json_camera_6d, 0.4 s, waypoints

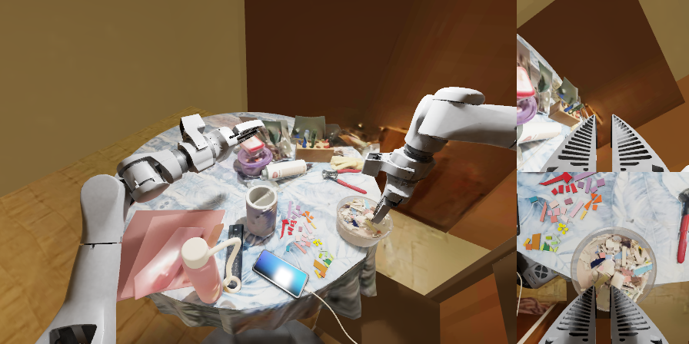R 367 136 645, 0 75 66, 53 -56 64, 24. L -6 -132 622, 69 -42 59, 42 -43 -80, 24. Base. Camera 647, 1 -75 -66
{"right": {"position": [0.367, 0.136, 0.645], "rotation": [-0.846, -0.353, 0.400, 0.533, -0.556, 0.638], "gripper": 0.024}, "left": {"position": [-0.006, -0.132, 0.622], "rotation": [-0.591, -0.798, 0.118, 0.418, -0.428, -0.801], "gripper": 0.024}, "base": [0.000, 0.000, 0.000]}

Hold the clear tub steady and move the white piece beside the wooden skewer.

{"right": {"position": [0.367, 0.136, 0.645], "rotation": [-0.846, -0.352, 0.400, 0.533, -0.554, 0.639], "gripper": 0.023}, "left": {"position": [0.154, -0.104, 0.632], "rotation": [-0.351, -0.928, 0.120, 0.478, -0.288, -0.830], "gripper": 0.024}, "base": [0.000, 0.000, 0.000]}
